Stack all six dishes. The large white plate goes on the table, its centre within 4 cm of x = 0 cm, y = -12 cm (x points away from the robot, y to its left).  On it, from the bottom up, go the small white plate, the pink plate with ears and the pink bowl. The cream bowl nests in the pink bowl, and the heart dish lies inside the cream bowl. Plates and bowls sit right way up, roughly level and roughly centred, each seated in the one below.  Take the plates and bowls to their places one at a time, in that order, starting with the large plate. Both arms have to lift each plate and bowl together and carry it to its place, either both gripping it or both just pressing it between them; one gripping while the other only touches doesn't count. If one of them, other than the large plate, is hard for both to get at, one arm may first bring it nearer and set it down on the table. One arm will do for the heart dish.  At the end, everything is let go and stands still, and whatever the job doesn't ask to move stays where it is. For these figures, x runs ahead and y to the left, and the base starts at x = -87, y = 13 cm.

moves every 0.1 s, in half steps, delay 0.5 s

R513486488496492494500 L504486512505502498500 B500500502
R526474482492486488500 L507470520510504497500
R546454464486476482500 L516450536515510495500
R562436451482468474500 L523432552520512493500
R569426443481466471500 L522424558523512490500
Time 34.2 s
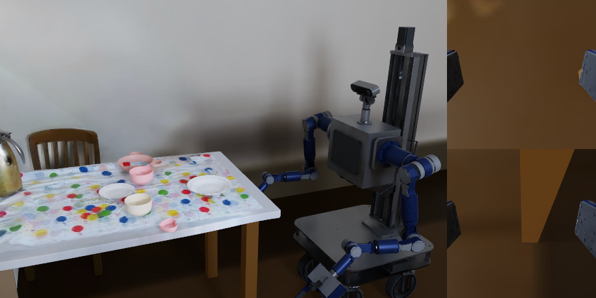C519 R507795783431567472463500593086e626743835 L575796609431568475465498594086e698744648 E500521

R573424440484466470500 L523422561523514490500
R572422438488470471500 L521418562523512490500
R568420436489474474500 L519418561521510489500
R567420434491480473500 L513416559521510489500
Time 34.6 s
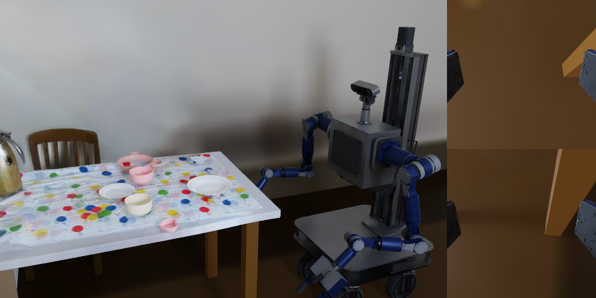C519 R516788775446572456450514586086e621742841 L578788616433573486469490594086e699743644 E500521

R563420432495484474500 L513416559522510487500
R560418429498490478500 L509414559520508488500
R558418428502498479500 L508414557518506488500
R555418427505504481500 L505414558520504488500
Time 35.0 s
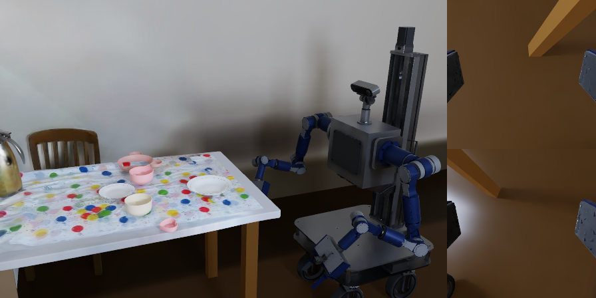C519 R533771760475574437437537568086e608739844 L584772630439579506475474594086e694741637 E500521

R553418424505508481500 L501412556520504488500
R550418423507514483500 L500412556518504486500
R548418422508520484500 L497410557518502486500
R544422425508522486500 L497416552517500489500
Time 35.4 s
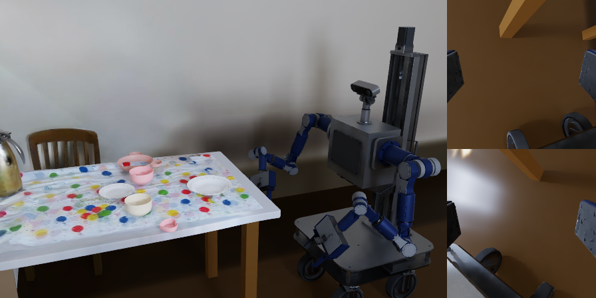C519 R548753744497575433439551560086e595736833 L587755643449583522477462590086e679738632 E500521

R540428430507522488500 L496422548516500491500
R529446449506516491500 L496444533511500494500
R516466470502512494500 L496462522506500496500
R504486489501508496500 L500480511
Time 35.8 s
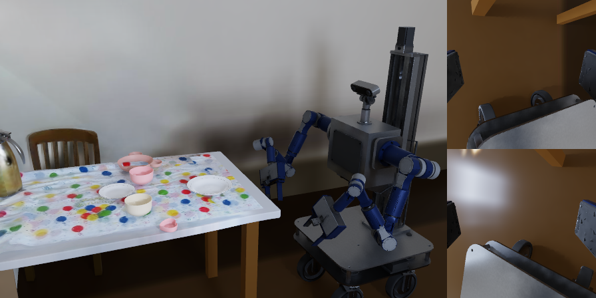C519 R561736727503578437453556568086e587729812 L588737656459584537474451583086e659731634 E500521

L499492502
R495502502
R495502502
R496502505
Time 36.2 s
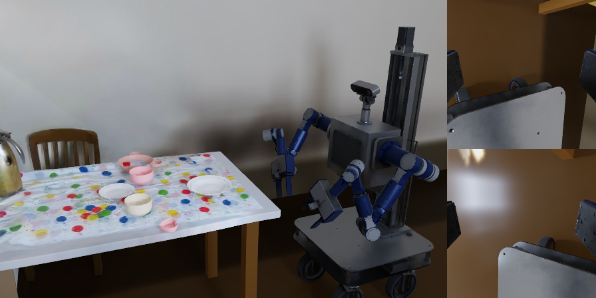C519 R569722714501580440466557575086e585721793 L588724665465582545469445578086e645723638 E500521

R496502505
R497502503
R497502503
R494502504
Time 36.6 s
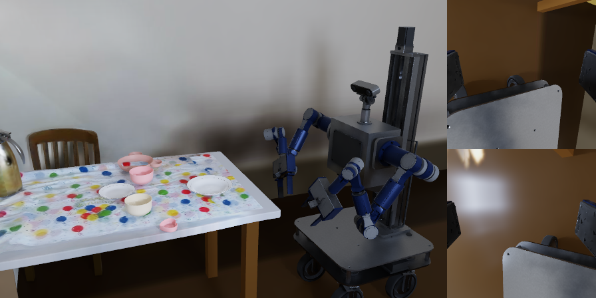C519 R570721713502581441468557576086e585720791 L588722666466582545469444577086e643722639 E500521

R494502504
R497502503
R497502503
R494502504
R494502504
R497502503
R497502503
R496502505
R496502505
R497502503
R497502503
R494502504
R494502504
R497502503
R497502503
R494502504
R494488504e497486501 L500486500e500486500
R497474503e499472502 L500472500e500472500
R497468503e504464506 L498466499e506464502
R496466505e504460506 L500462500e506460502
R495468502e507462509 L500466500e512462503
R495466502e507458509 L500464500e512458503
R496466505e505460509 L500464500e507460503
R496466505e500462504 L500466500e504462501
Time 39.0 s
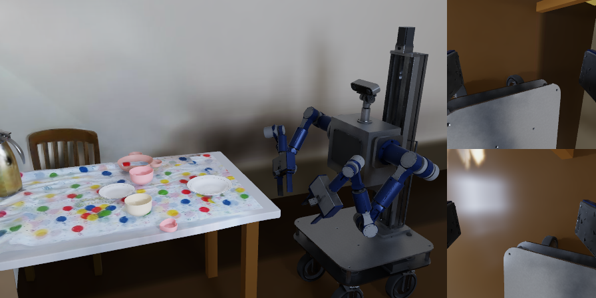C519 R569718713501581441468556576086e584716790 L588719666466582545469444577086e642719639 E500521

R495470502e505462509 L500468500e509462504
R497466503e506460507 L500464500e509460504
R496466505e502462505 L500464500e504462501
R496470505e507462509 L500466500e510462502
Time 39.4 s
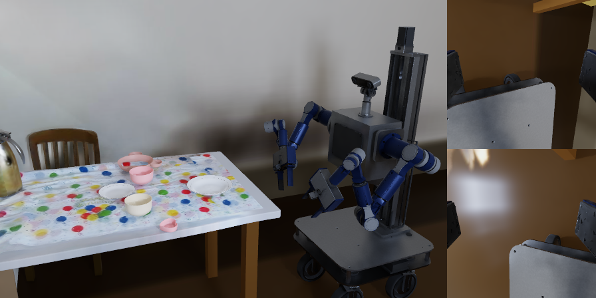C519 R569711712501580441468557576086e585710790 L588712666466582546469444577086e643712639 E500521

R497466503e507460509 L500464500e510458502
R497466503e504460506 L500464500e506460502
R494470504e507462509 L500466500e511460504
R494466504e507458509 L500464500e511458504
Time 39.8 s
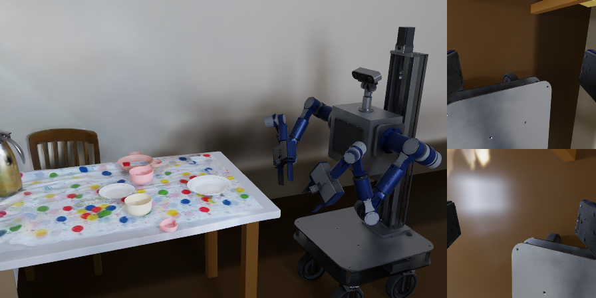C519 R569704713501581441468556577086e584702790 L588705666465582545469444577086e642705639 E500521

R497466503e504460506 L500466500e507460503
R497466503e502462505 L500464500e504462501
R494470504e505464509 L498466499e510462502
R496468505e505460509 L500464500e510460502
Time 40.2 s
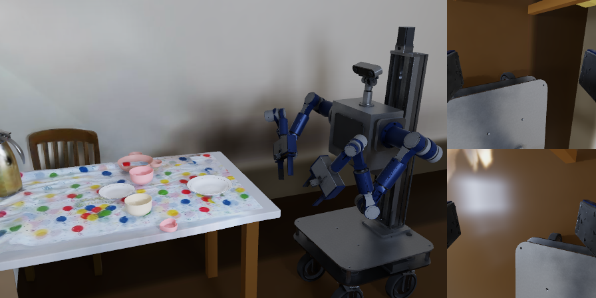C519 R569697713501581441468556576086e584696790 L588698666466582546469444577086e642698638 E500521

R497466503e502462505 L500464500e506462502
R497466503e499464502 L500464500e502464501
R497468503e504464506 L500468500e507464503
R494466504e504462506 L500464500e507462503
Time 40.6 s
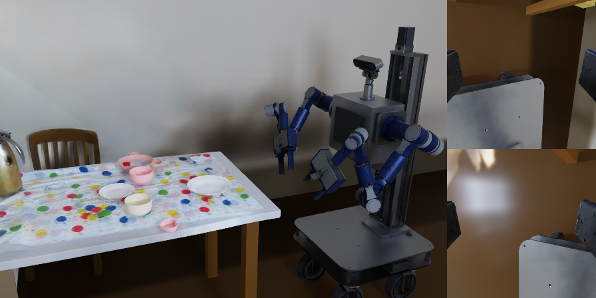C519 R569691713501581441468556576086e584689790 L588691666465582545469444577086e642692639 E500521

R494470504e509462510 L500466500e512460503
R497466503e507458509 L500464500e512458503
R497466503e503460508 L500466500e507460503
R496466505e502462505 L500464500e504462501
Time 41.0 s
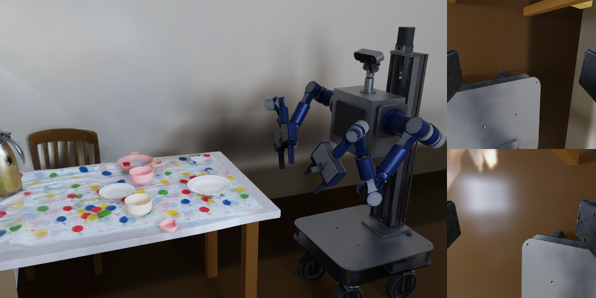C519 R569683713501581441468556577086e584681790 L588683666465582546469444577086e642684639 E500521

R494468504e506462507 L500466500e509462504
R494478504e506470507 L500476500e509470504
R497492503e504488506 L500490500e506486502
R497500503e502496505 Le506494502
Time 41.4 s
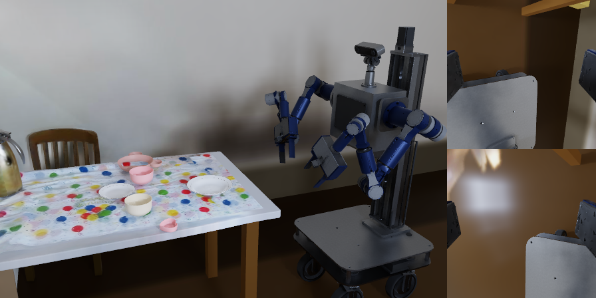C519 R569675713501581441468556576086e585674790 L588676666466582546469444577086e643677639 E500521

R496502505e502496505 Le506496502
R496502505e504496506 Le506496502
R495502502e502496505 Le506496500
R495502502
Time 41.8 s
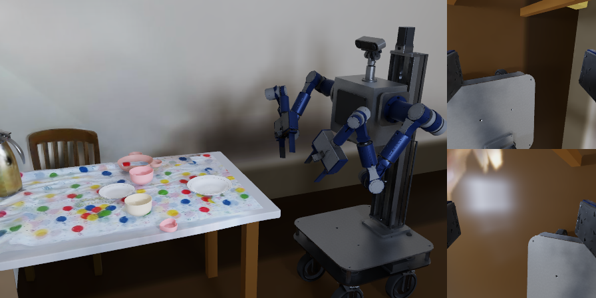C519 R569670713501580441468557576086e584669790 L588671666466582545469444577086e642671639 E500521

R496500505
R496502505
R497502503
R497502503
R494502504
R494500504
R497500503
R497502503
R497502503
R496502505
R494502504
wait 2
B504497499
B508494499
B512491499
B514489499
B515489499
B515489500
B515489500
B515489499
B515489499
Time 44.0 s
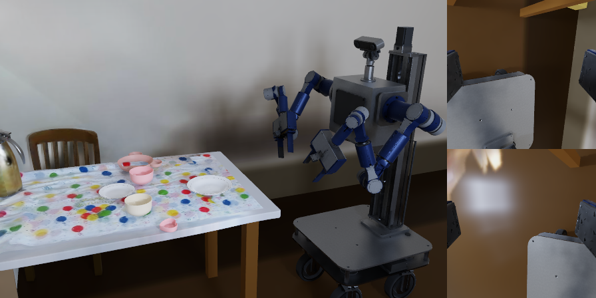C519 R567670713501581441468556576086e582669791 L586671667466582545469444577086e641671639 E500521

B515489499
B515489499
B515489499
B515489499
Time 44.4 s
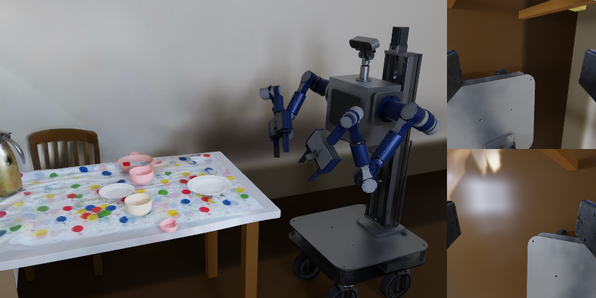C519 R562670715501581441469556576086e578669792 L581671668466582546469444577086e636671640 E500521

B515488499
B515488499
B516488499
B516489499
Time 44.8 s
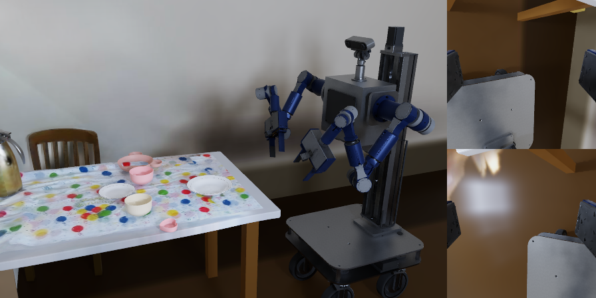C519 R557670716501581441469556576086e573669793 L576671669466582546469444577086e631671642 E500521

B516489499
B515489499
B515489499
B515489499
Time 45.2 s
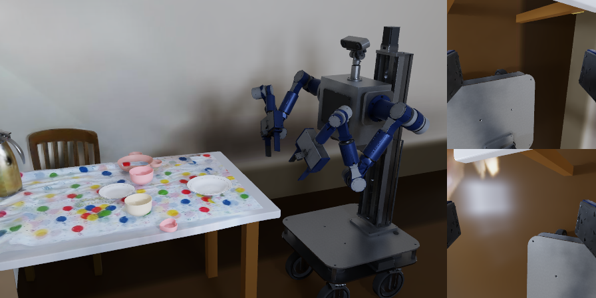C519 R553670718501581441469556576086e568669795 L571671671466582546469444577086e626671643 E500521

B515489499
B515488499
B515488499
B515488499
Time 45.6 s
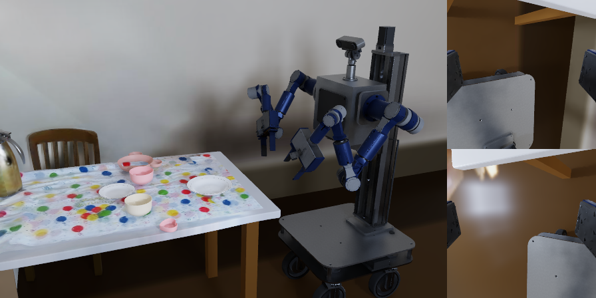C519 R548670719501581441469556577086e563669796 L566671672466582546469444577086e621671644 E500521

B515489499
B515489499
B515489499
B515489499
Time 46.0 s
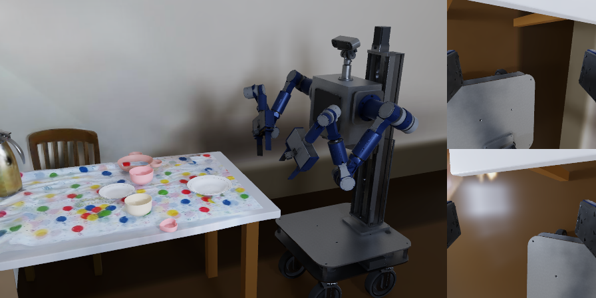C519 R543670720501581441469556577086e559669798 L562671673466582546470444577086e616671646 E500521

B515489499
B515489499
B515489499
B515489499
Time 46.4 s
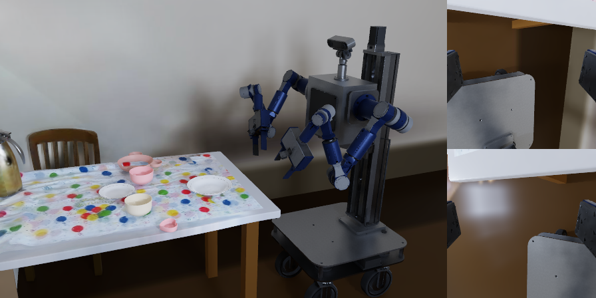C519 R538670722500581441469556577086e554669799 L557671675466582546470444577086e611671647 E500521

B515488499
B515488499
B515488499
B515489499
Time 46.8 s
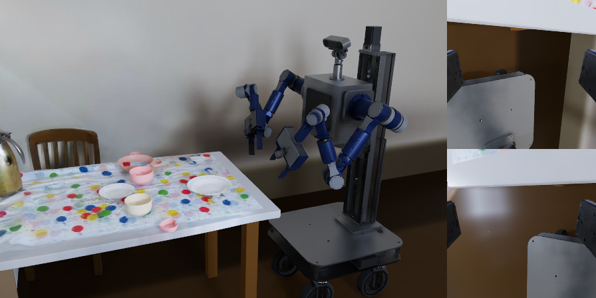C519 R533670723500581441469556577086e550669801 L552671676466582546470444577086e606671648 E500521

B515489499
B515489498
B515489498
B515489499
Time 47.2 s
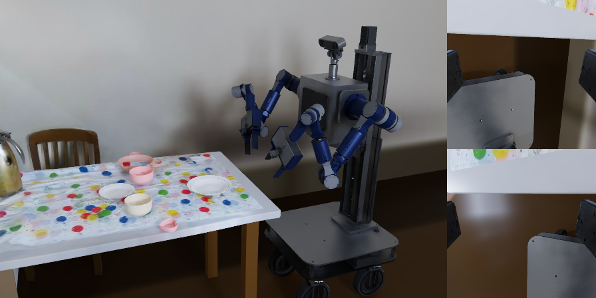C519 R529670725500581441469556577086e545669802 L547671678466582546470444577086e601671650 E500521

B515489499
B515489499
B515488499
B515488499
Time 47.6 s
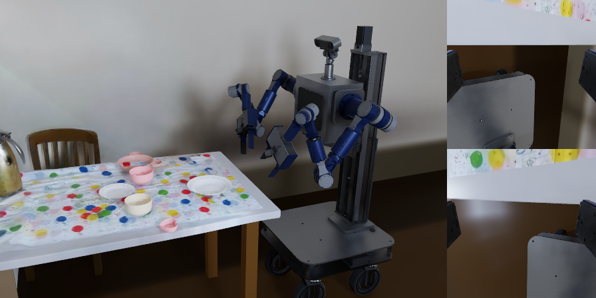C519 R524670726500581441470556577086e541669803 L543671679466582546470444577086e597671651 E500521

B515488499
B515489499
B515489499
B515489499
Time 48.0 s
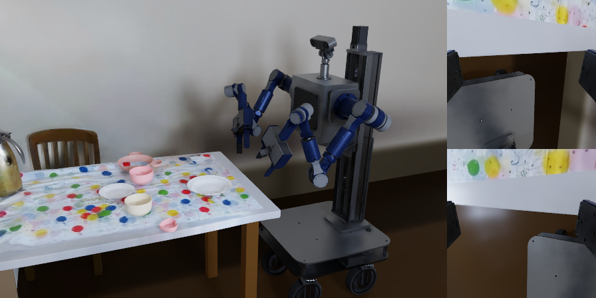C519 R519670728500581441470556577086e536669805 L537671681466582546470444578086e592671652 E500521

B515489499
B515489499
B515489499
B515489499
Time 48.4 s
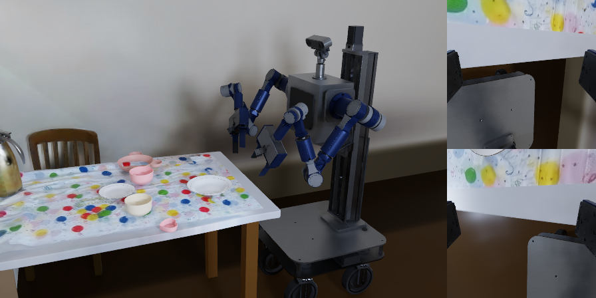C519 R514670729500581441470556577086e531669807 L532671682466582546470444578086e587671654 E500521

B515489499
B516489499
B516488499
B515488499
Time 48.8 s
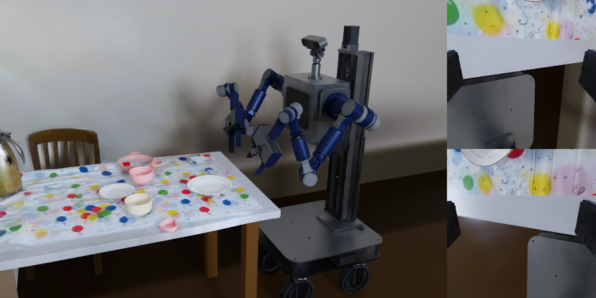C519 R510670731500581441470556577086e526669808 L528671684466582546471444578086e582671655 E500521

B515488499
B515489499
B515489499
B515489499
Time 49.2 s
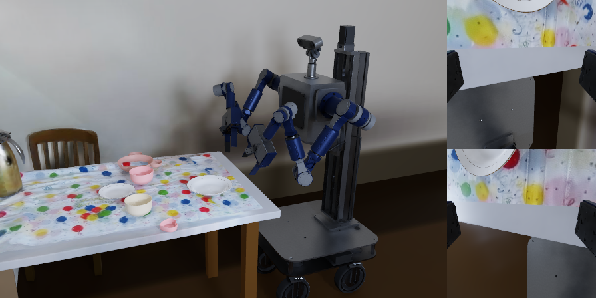C519 R505670732500581441470556577086e522669809 L523671685467582546471444578086e577671657 E500521

B515489499
B515489499
B515489499
B515489499
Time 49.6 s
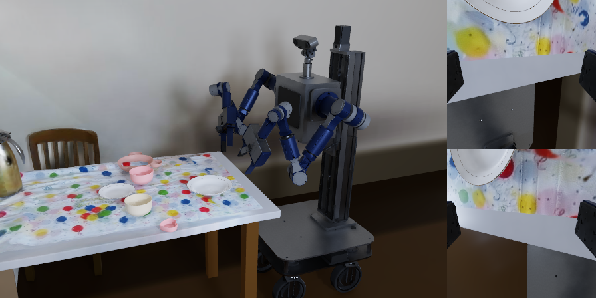C519 R501670734500581441470556577086e518669811 L518671687467582546471444578086e573671658 E500521

B515489499
B515489499
B515488499
B515488499
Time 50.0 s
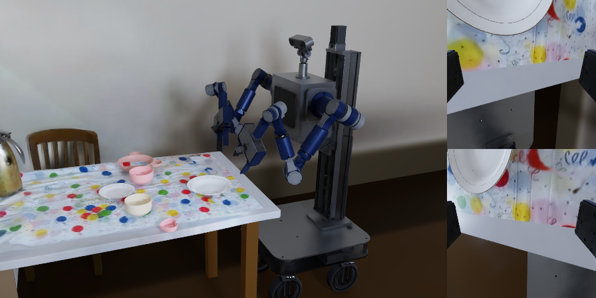C519 R495670735500581441470556577086e512669812 L513671688467582546471444578086e567671659 E500521

B515488499
B515489499
B515489499
B515489499
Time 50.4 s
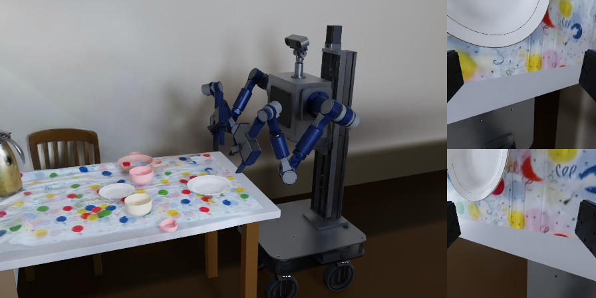C519 R490670737499581441471556577086e508669814 L508671690467582546471444578086e562671661 E500521

B515489499
B515489499
B515489499
B515489499
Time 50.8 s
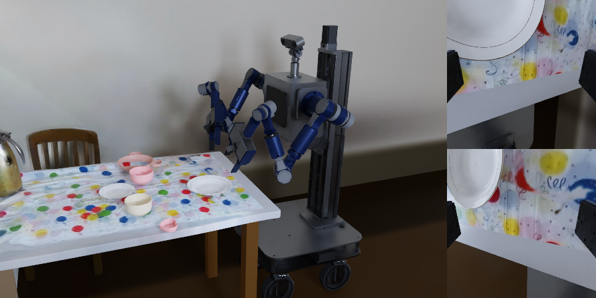C519 R486670739499581441471556577086e503669816 L503671691467582546471444578086e557671662 E500521

B515489499
B516488499
B516488499
B516488499
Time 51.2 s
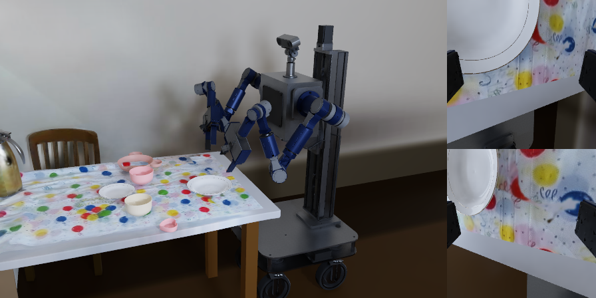C519 R481670740499581441471556577086e499669817 L499671693467582546471444578086e553671664 E500521

B515489498
B515489499
B515489499
B515489499
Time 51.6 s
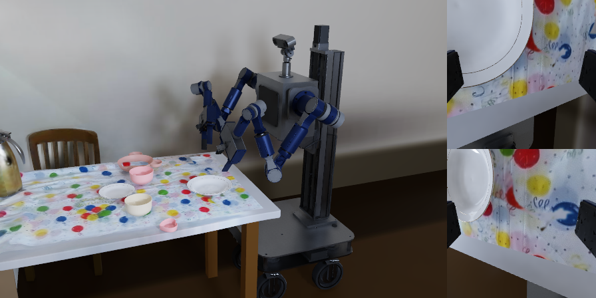C519 R476670742499581441471556577086e494669819 L494671694467582547471444578086e548671665 E500521

B515489499
B515489499
B515489499
B515489499
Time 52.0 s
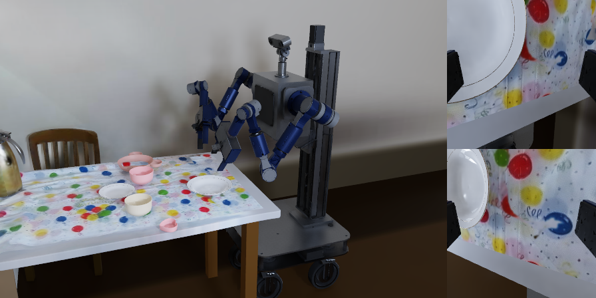C519 R471670743499581441471556577086e489669820 L489671696467582547472444578086e543671667 E500521

B515488499
B511491499
B507494499
hold
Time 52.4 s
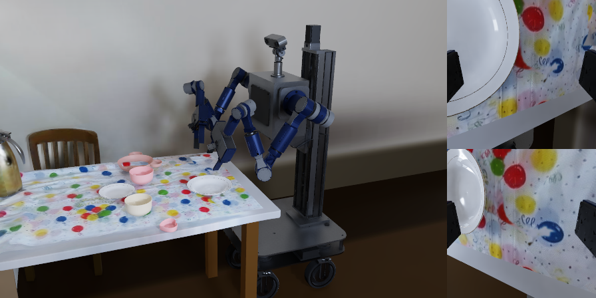C519 R467670745499581441471556577086e485669822 L484671697467582547472444578086e538671668 E500521

hold
hold
hold
R507496481 L505496479
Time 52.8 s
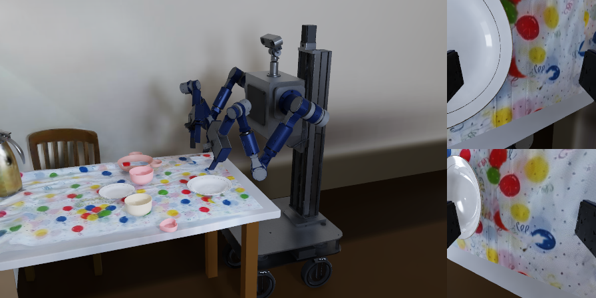C519 R462670746499581441471556577086e481669823 L480671699467582547472444578086e533671669 E500521

R513492464 L513492458
R521512435501498498460 L522512425502500501460
R527532410499496496460 L530534396502500501460
R532544401499496496479 L534548385501498498478
R533550399501496496494 L534552383503498499493e575518431
R528548412 L530552402e570516444
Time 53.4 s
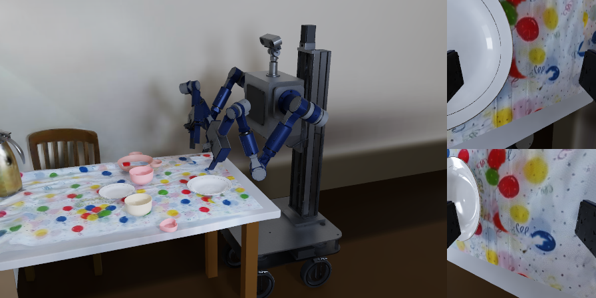C519 R463670745499581441472556578086e481668822 L480671697467582547472444578086e534672668 E500521

R526546426499498497500 L524550417
R517538451 L515540452
R508530471 L506530477
R503516486 L503516491
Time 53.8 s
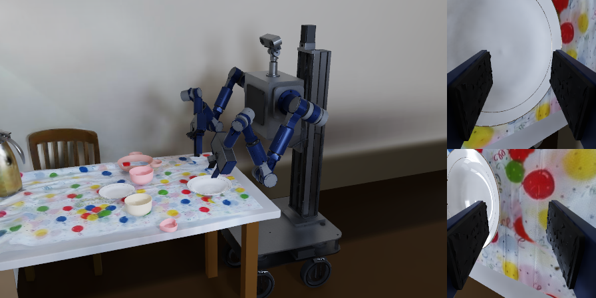C519 R468677726502581441472557577042e486667816 L486678675467581548473443578041e542674657 E500521

R501504498 L501504498
R500498500
hold
R503510492501500498487 L499508504500502500487
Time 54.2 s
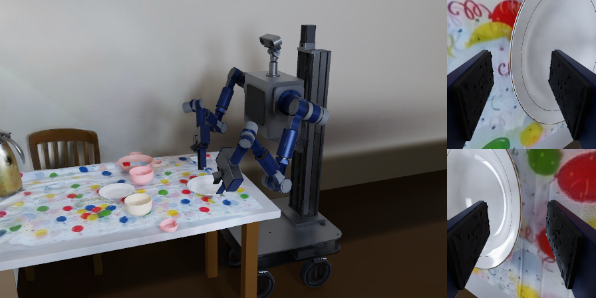C519 R472686712504581441472558577041e491666811 L490687660467581548472443577040e554677649 E500521

R505522487501500498488 L497516508499502502487
R504526482 L496520511
R503528480 L492524516
R501522485 L492520512
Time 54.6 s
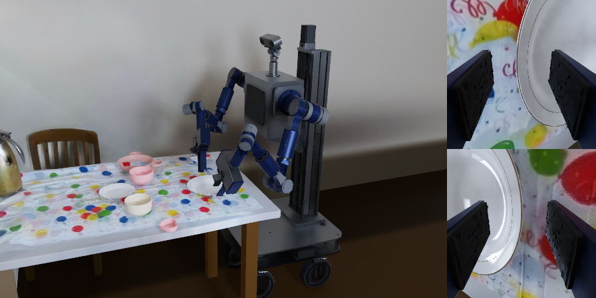C519 R473688711504581441472558577041e492667810 L490689660467581549472442577040e555678650 E500521

R501514490 L495516509
R500506494500500500472 L498508506500500500472
R501500498500500500472 L499502502500500500472
R500500500500500500492 L501500498500502500492
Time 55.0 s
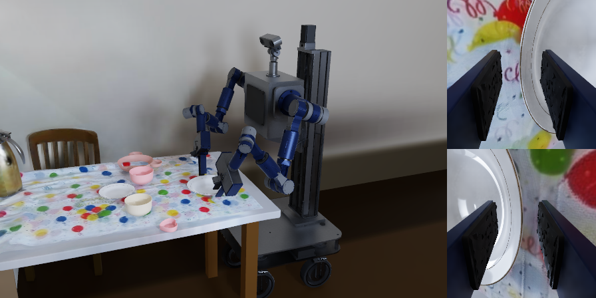C519 R473692707505581441473558577028e493667810 L489692661467581548473443577027e557679651 E500521

R500500500500500500492 L501500498499502502492
R500500500502500501492 L500500500497502501492
hold
hold
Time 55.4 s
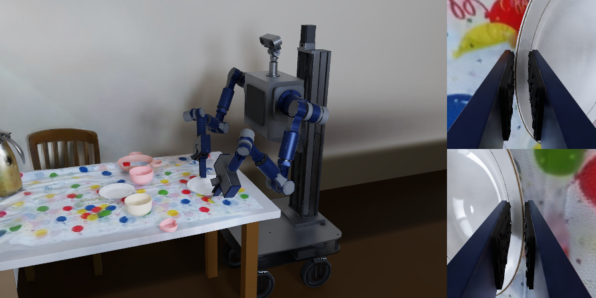C519 R473695705505580441473558577009e494667809 L488694663466580549472442576009e557680653 E500521

hold
hold
R499480504 L499480502
R495462507 L498462506
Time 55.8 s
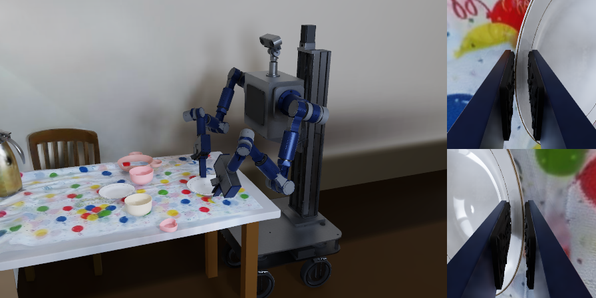C519 R473694705505580441473558577009e494666809 L488695663466581548471442576008e557680653 E500521

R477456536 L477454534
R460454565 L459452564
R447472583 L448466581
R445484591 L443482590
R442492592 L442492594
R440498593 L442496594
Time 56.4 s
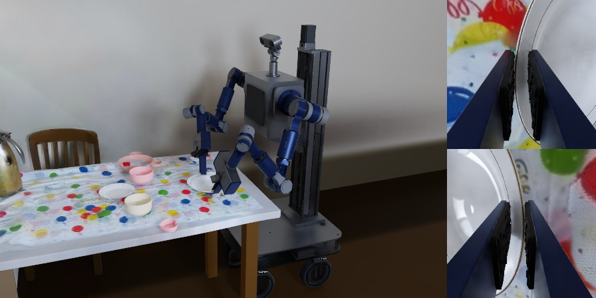C519 R473690707505581441473558577009e492665809 L487690665467581548470442576008e554679653 E500521

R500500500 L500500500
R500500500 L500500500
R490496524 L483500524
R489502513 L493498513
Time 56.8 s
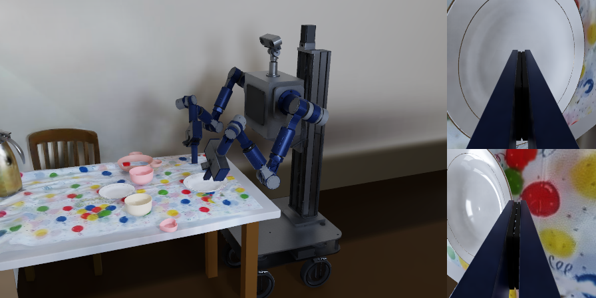C519 R461684725504581441472557577000e485667816 L476684682467581548472443577000e544676660 E500521

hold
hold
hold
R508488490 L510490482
